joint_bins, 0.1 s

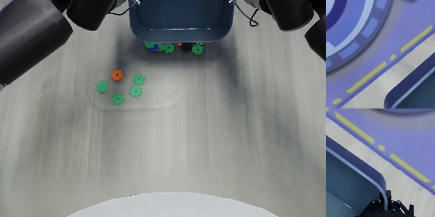R joints 85 42 -87 -81 78 45 -14, 653 -150 228, 71 21 -67, 50 -82 28, 5. L joints -83 26 85 -75 -84 48 24, 653 64 225, 71 -20 -68, -51 -81 -29, 5. Camera 145 -1 860, 30 0 -95, 0 -100 0

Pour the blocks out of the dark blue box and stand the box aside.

132 121 127 140 131 140 138 0 123 123 128 140 123 141 118 0
